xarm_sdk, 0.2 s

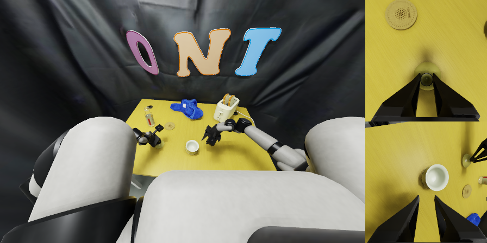R 437 -83 116, -8 48 -88, 49 79 38, 33. L 481 237 42, 38 -32 -87, -66 -75 -1, 27. Base. Camera 62 61 679, 70 0 -72, 1 -100 0
right.set_servo_cartesian([436.7, -82.8, 116.1, 156.4, -17.0, 155.5])
right.set_gripper_position(314)
left.set_servo_cartesian([481.1, 237.3, 41.7, -179.5, -29.9, -41.7])
left.set_gripper_position(258)
base.move(0.0, 0.0, 0.0)

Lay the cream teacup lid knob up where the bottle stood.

right.set_servo_cartesian([437.5, -80.8, 114.5, 156.9, -16.2, 156.8])
right.set_gripper_position(325)
left.set_servo_cartesian([480.8, 237.2, 41.4, -179.5, -29.8, -41.7])
left.set_gripper_position(0)
